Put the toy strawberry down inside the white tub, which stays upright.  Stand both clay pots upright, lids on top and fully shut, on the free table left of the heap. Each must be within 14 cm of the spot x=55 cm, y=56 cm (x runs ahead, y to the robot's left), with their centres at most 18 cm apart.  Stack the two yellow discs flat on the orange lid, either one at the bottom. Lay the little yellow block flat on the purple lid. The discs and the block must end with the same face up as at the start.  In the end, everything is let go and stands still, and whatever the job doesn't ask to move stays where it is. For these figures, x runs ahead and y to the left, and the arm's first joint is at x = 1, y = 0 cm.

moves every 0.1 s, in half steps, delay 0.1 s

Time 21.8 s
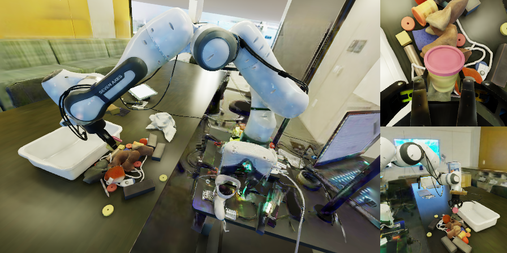C531 R427625387531592525422509562043e513508380

R489506442524452485490
R490506444524452485490
R488506445527452486490
R487506446527452488490
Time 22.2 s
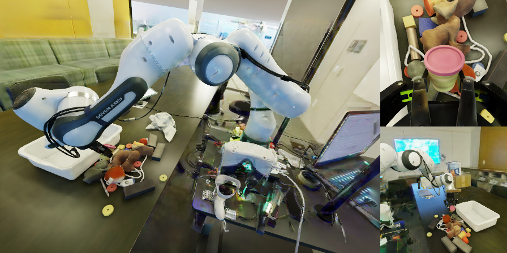C531 R426627375526586543410506542043e513515370

R486506445528452490490
R486508445529454492490
R487508446529454492490
R487510446529454494490
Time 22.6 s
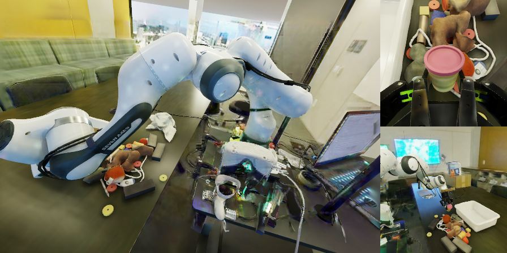C531 R424629364514579560402504519043e515522360

R485510447530454496490
R485512447530454499490
R483516447528452500490
R480522447527452501490
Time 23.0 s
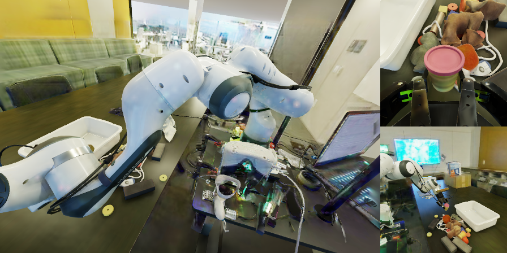C531 R422632353498569572400502495043e518528351

R478526448527452504490
R479528450525452505490
R481530451526452507490
R483532454525452508490
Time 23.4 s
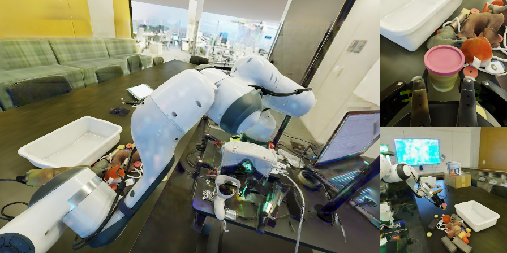C531 R420636342476559577405501469043e523533343

R486534455523454509490
R487538459523456512490
R489538465521458513490
R493528482515472511490
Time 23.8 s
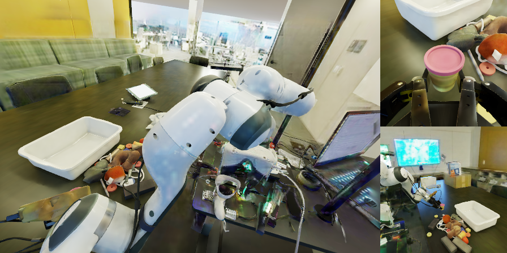C531 R417642331453548574416501445043e528539338

R495528494510480510490
R493524498506486508490
R491520502505490506490
R494522508501496504490
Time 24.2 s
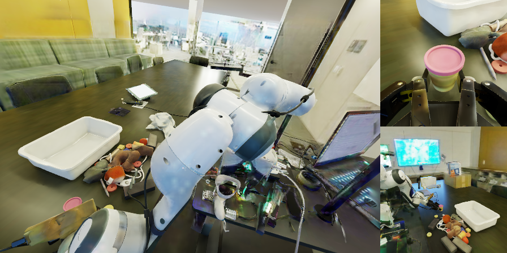C531 R417647326441541570424502435043e531543335

R493522511
R492520512
R490520510
R489520512
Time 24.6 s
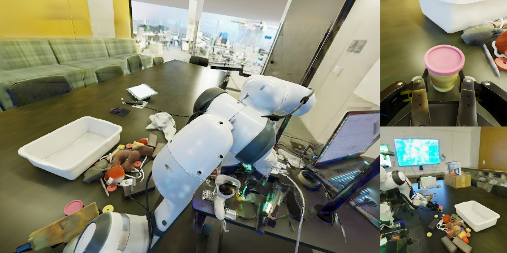C531 R417650326439540568426502433043e531546334

R490522513
R491520515
R491514518
R491508518
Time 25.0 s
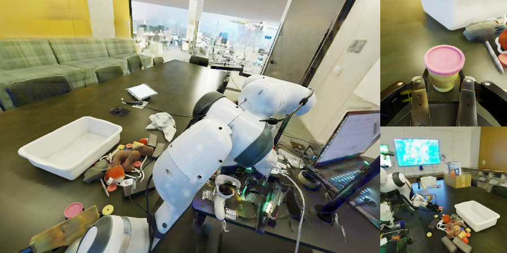C531 R417652325438540568427502432043e532548334

R491504520498506501490
R491502520498506501490
R494502521498506501490
R495502519498506501490
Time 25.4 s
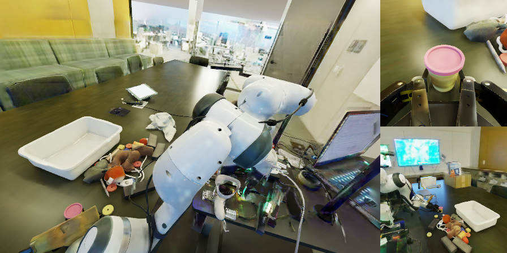C531 R417653325438540568427502432043e531549335

R497502513
R501502504
R504502499
R507502496
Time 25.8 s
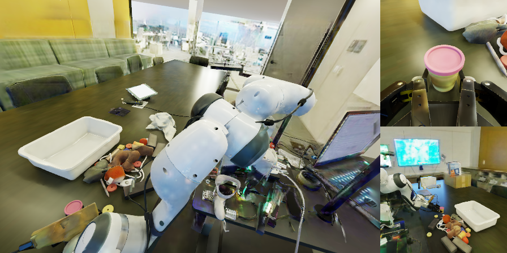C531 R415653328439540569425501433043e530550336

R507502499
R506502501
hold
hold
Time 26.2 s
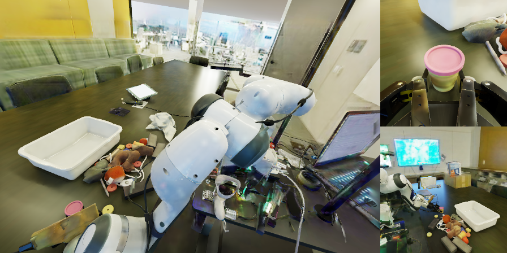C531 R416653327439539569425501434043e530550336

hold
R501502502500500500527
R503502500500500500527
R503502500500500500527
R501500502500500500520
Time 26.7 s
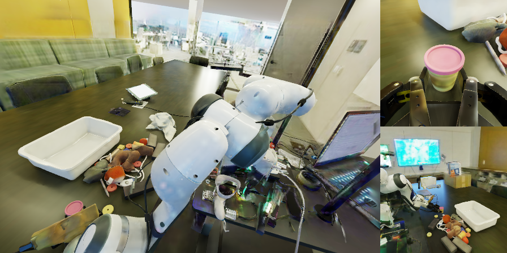C531 R416653327439540569425501434054e530550336

R498498501500500500511
hold
hold
hold
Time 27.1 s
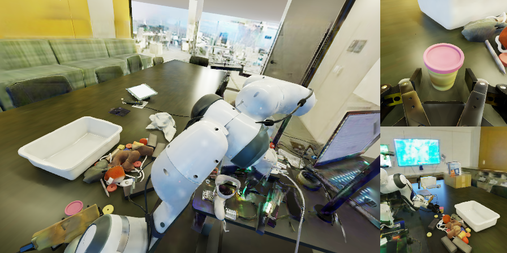C531 R416653327440540569425501434070e531550336

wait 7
R514488483
R527478467
R548468448
R565462437
R570462440
R578456454499512496500
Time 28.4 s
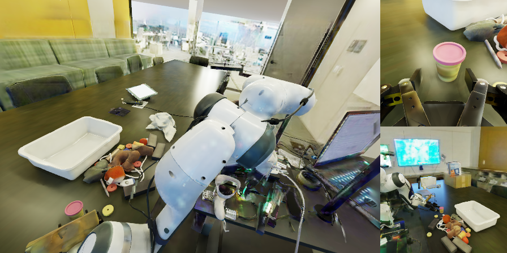C531 R420649319438539568426500433070e533548333

R581452470496520493500
R572448509493534488500
R559446540489542486500
R540454574489542486500
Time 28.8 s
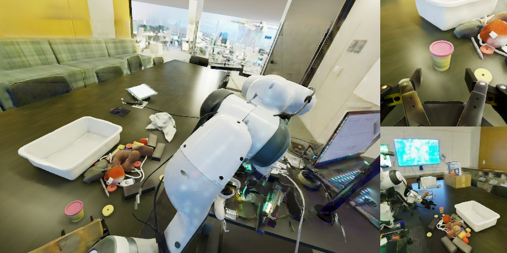C531 R429642314446541573419499441070e536542330

R526462592489540483500
R520470600489538483500
R521472602489536483500
R523470597489534486500
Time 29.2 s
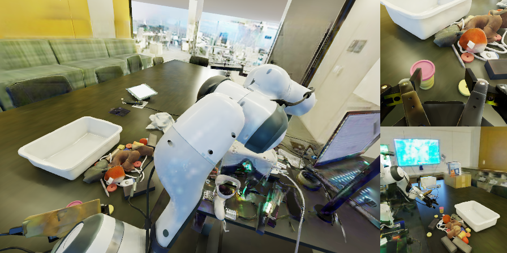C531 R430635327463546581409499459070e532535334

R525468593489532486500
R527476568490524488500
R528474565490524488500
R529472570490526488500
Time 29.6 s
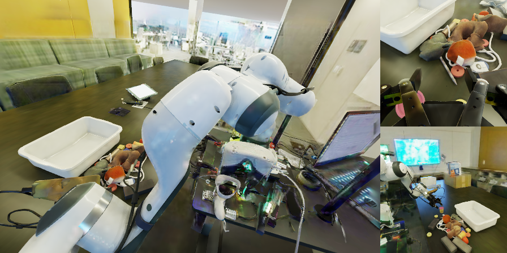C531 R429631341478552583403500475070e527528340

R529470580488530489500
R525476562490522490500
R523474566487528490500
R526474569485534489500
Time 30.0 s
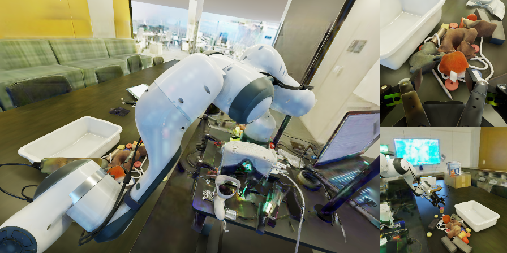C531 R430627351489555583401501487070e524523344

R526480554487530490500
R520478556484534490500
R518476557482538491500
R517474561480544491500
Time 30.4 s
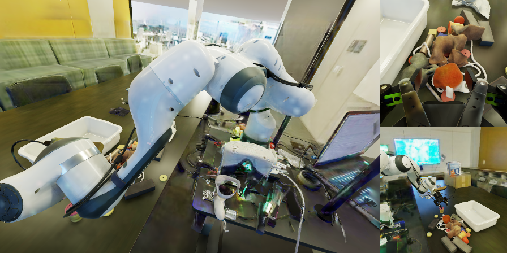C531 R432623362504559580400502504070e521520350

R510472566478546492500
R506476567478548495500
R505478566476548496500
R505484566477550498500
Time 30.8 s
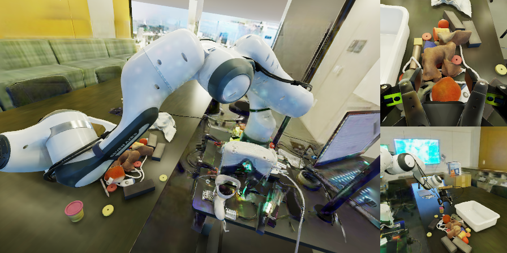C531 R433619374524565572404505527070e517518358

R505486563476550499500
R502492563478550502500
R502496563480550504500
R502502563481552505500
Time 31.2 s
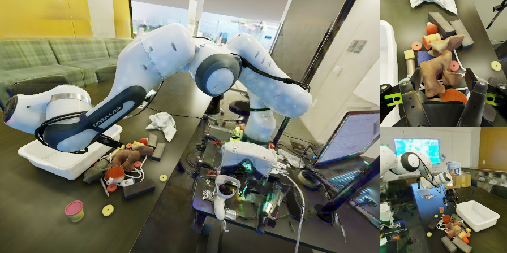C531 R433616387540572557414509550070e513518368

R501508561481552505500
R498516561479552506500
R495524561481552508500
R494536559482550510500
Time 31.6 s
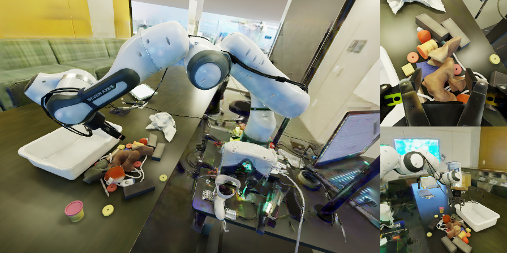C531 R434616400551578536431512571070e509519380

R494544556484550508500
R492552550485550510500
R490558544485550513500
R486560540486550514500
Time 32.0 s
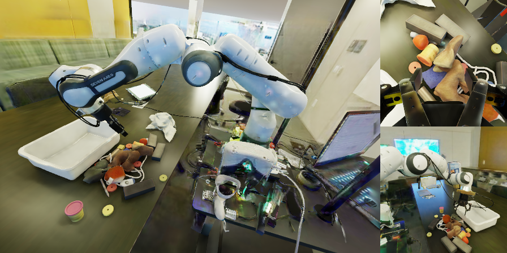C531 R435620410554582519448515584070e508520390

R482562538487550516500
R482560538488550517500
R484562537488550517500
R485560535490550519500
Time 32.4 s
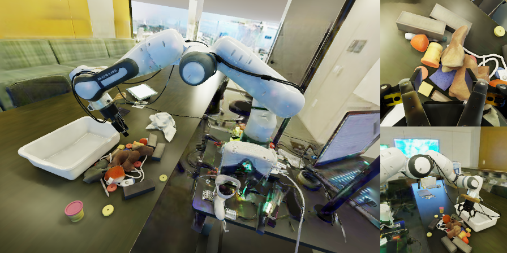C531 R434628419551586498472518594070e508523400

R491558530491546518500
R494544518495534512500
R499538511495524509500
R498534504498518507500
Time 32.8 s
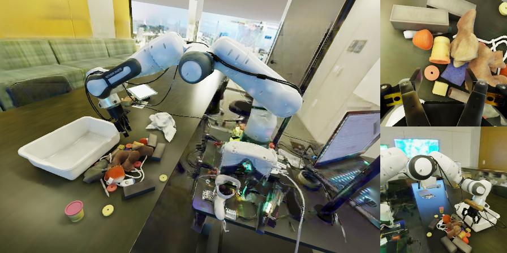C531 R433634424544589487488520597070e508523406

R497532503498514507500
R498530504497512505500
R500530500498508504500
R502532499498506504500
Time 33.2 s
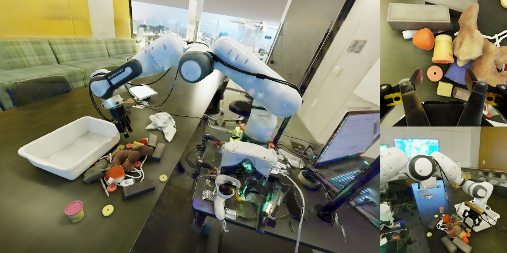C531 R433637426542589484493521598070e508524407

R501534494498506504500
R502534493498504504500
R502530493
R501522494
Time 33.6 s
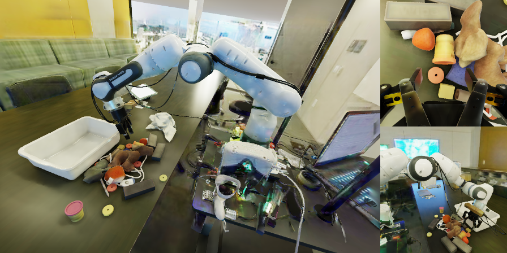C531 R434640426542589483494521598070e508524407

R498518494
R496514495
R496514495
R496512495
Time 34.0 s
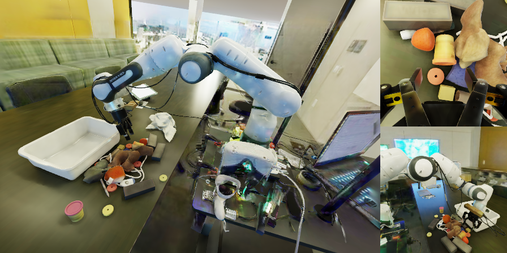C531 R434641426541589483494521598070e508524407

R497512497
R499508498
hold
hold
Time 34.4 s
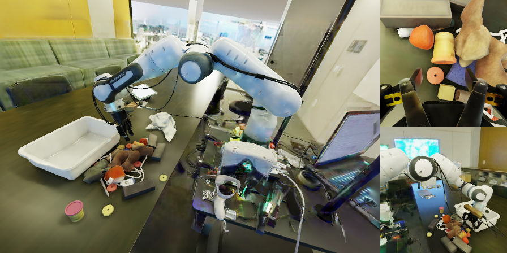C531 R434642425540590482495522598070e508524407

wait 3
R506512498
R511524494
R516534492
R519538492
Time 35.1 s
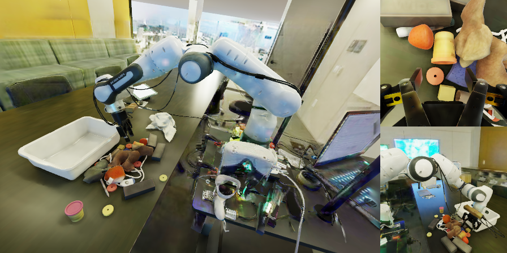C531 R434644425540590482495522597070e508524408

R516530494
R515524496
R510520497
R509518495
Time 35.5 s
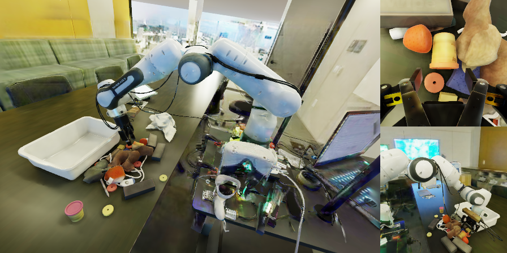C531 R437649424540590482496522597070e508525407

R509516495
R509516495
R510518497
R509518498
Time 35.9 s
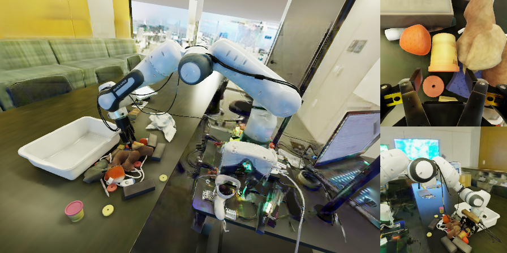C531 R438651424540590481496522597070e508526407

R506512498
R504506499
hold
hold
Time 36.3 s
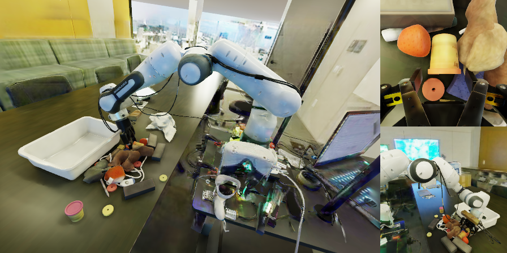C531 R439653423540590481496522597070e508526407

hold
R502502499500498500460
R502502499500498500460
R502500499500498500460
